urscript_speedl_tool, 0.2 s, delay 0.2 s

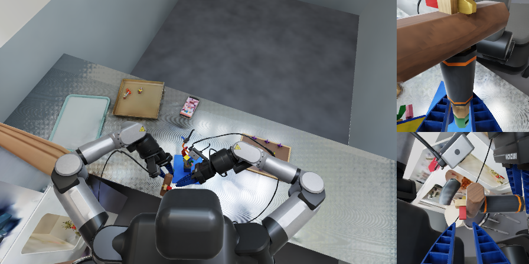R -60 901 193, -88 31 -36, 3 80 60, 23. L -115 998 251, 47 72 -50, -87 31 -38, 24. Camera 1193, 2 90 43, 100 -2 0

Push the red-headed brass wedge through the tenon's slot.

speedl(in_tool([-0.073, 0.036, -0.213, 0.34, 0.50, 0.85]), a=5) # right
rq_move(196) # right
speedl(in_tool([0.000, 0.000, 0.000, 0.00, 0.00, 0.00]), a=5) # left
rq_move(255) # left
